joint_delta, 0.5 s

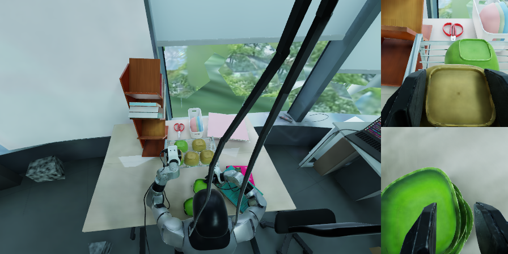R joints -47 -49 30 -2 60 52 37, 296 -36 82, 18 83 -53, 83 -42 -37, 31. L joints -63 42 -7 -11 -98 62 73, 411 140 244, 93 3 -36, 3 -100 0, 48. Camera -115 66 1021, 67 -3 -74, -6 -100 -1

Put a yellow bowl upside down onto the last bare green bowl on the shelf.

R499500501502497497505499 L570487490468586467434457
